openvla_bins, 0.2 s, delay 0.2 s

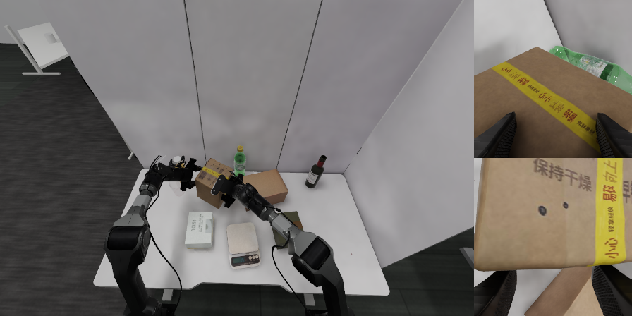R -40 134 884, -35 6 94, 42 -88 21, 59. L -168 79 918, 58 9 81, 35 -92 -15, 61. Camera 956, 1 -66 -75

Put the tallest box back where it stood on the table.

126 139 145 128 128 130 155 128 140 148 127 130 130 156
